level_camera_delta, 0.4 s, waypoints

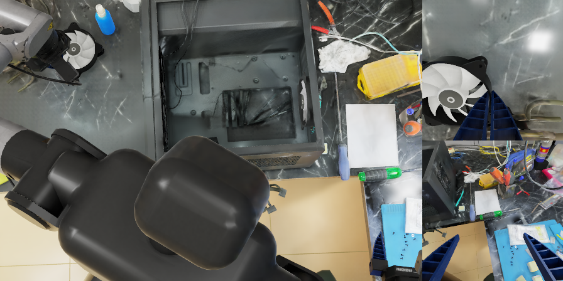R 408 1226 58, 9 57 82, 99 1 -12, 102. L -405 1433 531, 0 100 0, -71 0 -71, 4. Camera 1459, 0 98 22, 100 0 0

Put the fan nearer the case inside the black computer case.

L501488500500500500496
